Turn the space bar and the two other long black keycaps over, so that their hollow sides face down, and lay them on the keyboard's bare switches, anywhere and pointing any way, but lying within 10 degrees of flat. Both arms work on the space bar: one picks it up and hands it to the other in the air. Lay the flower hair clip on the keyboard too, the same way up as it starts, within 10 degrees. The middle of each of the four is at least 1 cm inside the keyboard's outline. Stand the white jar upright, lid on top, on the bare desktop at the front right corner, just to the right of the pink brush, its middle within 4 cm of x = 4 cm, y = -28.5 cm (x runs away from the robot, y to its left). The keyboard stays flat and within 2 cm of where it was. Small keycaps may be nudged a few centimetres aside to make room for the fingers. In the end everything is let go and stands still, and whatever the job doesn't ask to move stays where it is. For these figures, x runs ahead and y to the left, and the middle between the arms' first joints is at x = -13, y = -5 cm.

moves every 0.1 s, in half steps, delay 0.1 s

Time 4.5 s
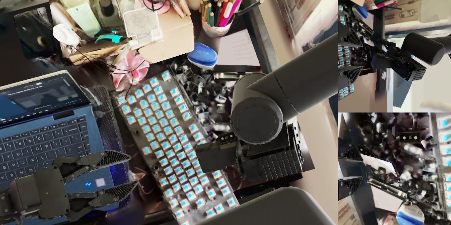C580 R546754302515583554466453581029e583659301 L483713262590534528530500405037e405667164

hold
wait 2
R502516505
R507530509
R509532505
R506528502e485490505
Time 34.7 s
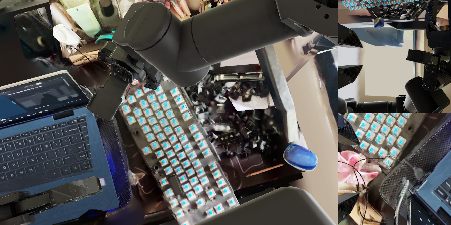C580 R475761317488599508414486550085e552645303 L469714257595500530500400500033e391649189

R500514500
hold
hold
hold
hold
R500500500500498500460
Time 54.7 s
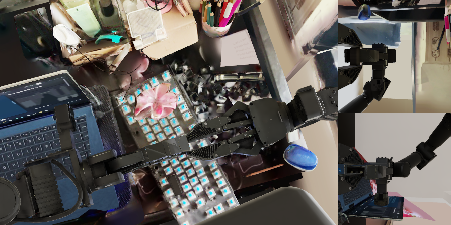C580 R503715273405500470470500595017e622663280 L505715274595501530500400500035e396664207

L500498500500500500466
L500498500501500498466
hold
hold
hold
hold
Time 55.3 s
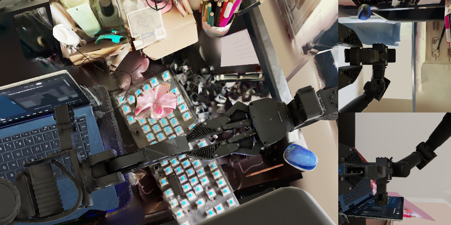C580 R503715273405500470470500595017e622663280 L505715274595500530500400500035e396664207

R500500500500500500518
R500500500500500500518
R500500500500500500515
R500500500500500500506
hold
hold
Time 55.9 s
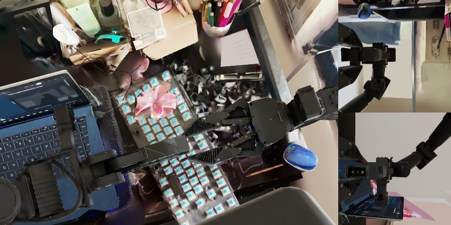C580 R503715273405500470470500595033e623662279 L505715274595500530500400500035e396664207

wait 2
R531500509
R563500520
R570520537507504475500 L506510496496500518490
R559536544512508453500 L512518489490502535490
R542522549515508452500 L514516484489502545490
R530520542513506450500 L517518481487502550490
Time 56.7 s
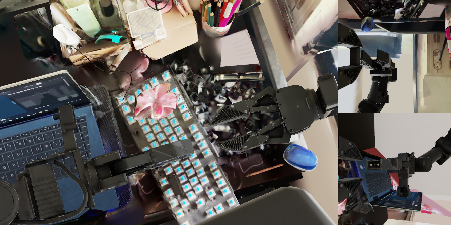C580 R517722280406523474474503596033e632652273 L507720272594519529518402506035e395662206

R523518542513506450500 L517514481486502552490
R521514543515506450500 L519516481488502553490
R522518541515506450500 L521516482488504553490
R519518543517506451500 L524514479486504552490
R519522543516506448500 L524514481486504552490e536544574
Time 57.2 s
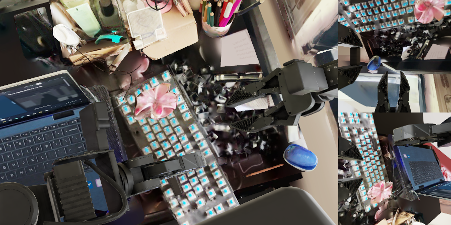C580 R526732291429568484483504598033e637642268 L510728267570568521565426519035e396660212

R519524543516504448500 L527516478486504552490e554558589
R519532549515502450500 L531518479487502550490
R521542554515504450500e421524587 L530520475485504550490
R526556564518506449500e405538585 L526530475484504552490
R526570560515506450500 L524538481485502554490
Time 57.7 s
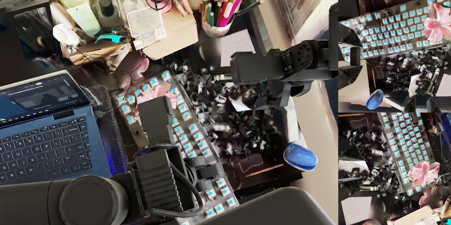C580 R535743305470596500491497600033e623643285 L514734261527596508592472525035e412671236

R523564550511504457500 L520574486488502540490
R517552542510504465500 L516608491493502527490e581514547
R509528524506502483500 L499616491494500517490e546508525
R497508503 L496604499500502506490
L491574501
